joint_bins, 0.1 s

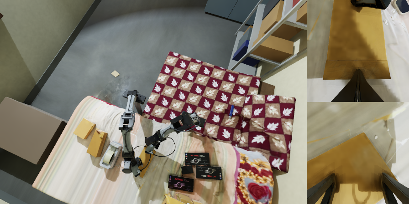R joints 21 152 114 -20 -21 -27, 545 -8 52, 33 51 -79, 81 -58 -4, 71. L joints -42 121 56 8 -19 -30, 367 27 64, 60 -10 -79, -12 -99 4, 0. Camera 326 39 1331, -27 -11 -96, -37 93 0

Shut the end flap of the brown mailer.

128 128 127 129 128 128 185 127 130 125 134 126 128 0
